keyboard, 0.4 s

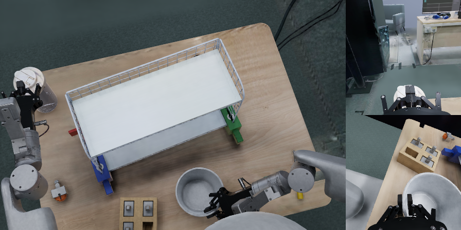R 97 1128 107, -81 51 -29, -47 -27 84, 9. L -372 971 396, -24 14 96, 97 0 24, 0. Camera 1217, 0 95 31, 100 0 0

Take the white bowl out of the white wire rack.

R> d4 f1 s3 x9
